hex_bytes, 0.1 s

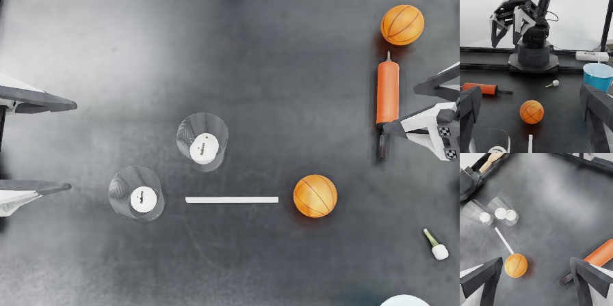R 216 600 235, -69 68 23, 59 36 72, 81. L -179 496 155, 100 -1 1, 1 -3 -100, 80. Camera 793, -1 96 28, 100 1 0

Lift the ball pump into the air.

7FD88585172174791D000800800800800800800027
